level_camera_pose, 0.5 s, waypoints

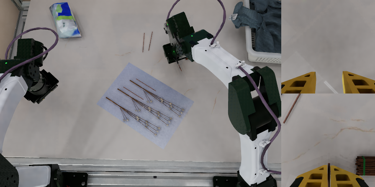R 93 805 469, -13 90 42, 95 0 31, 1. L -346 737 292, -20 97 17, 67 1 75, 28. Camera 856, -4 93 35, 100 4 0
R523701367487590542595500531001 L413684323480597517567501575028

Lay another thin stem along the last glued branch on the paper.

R506694357474586544587501549000 L413684323480596517567501574028
